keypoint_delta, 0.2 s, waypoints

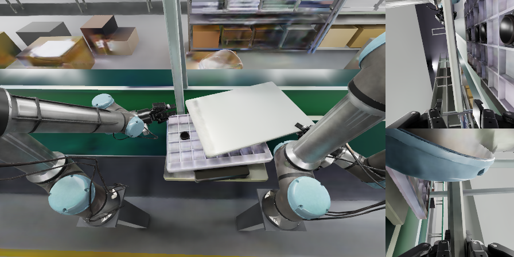R 456 549 411, -66 -3 75, 3 -100 -1, 21. L -100 547 523, 94 0 33, -4 99 11, 47. Camera 744, -1 80 60, 100 1 0

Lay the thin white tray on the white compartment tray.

R494499501498480498497521498 L504500501501503497499494502
